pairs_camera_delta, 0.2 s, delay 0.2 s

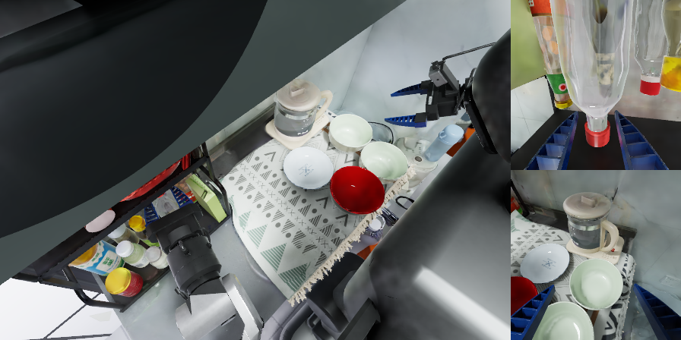R 403 -182 752, -76 -1 65, 40 -79 46, 102. L -222 54 600, -54 -69 48, -84 47 -28, 48. Camera 771, 0 -51 -86

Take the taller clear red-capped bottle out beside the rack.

L: position x=-1 y=+1 z=+0 rotation rx=+0.2 ry=-0.2 rz=+0.0 grip=-34
